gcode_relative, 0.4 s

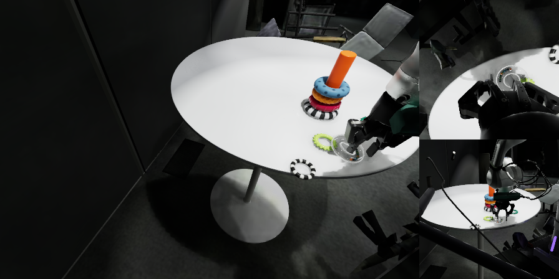R 407 32 20, 0 -1 -100, 55 84 0, 46. Camera 265 536 423, 62 -29 -73, -42 -91 1

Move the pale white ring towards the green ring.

G91 G1 X-0.4 Y-0.8 Z-0.8 A0.0 B0.0 C0.0 S46.0
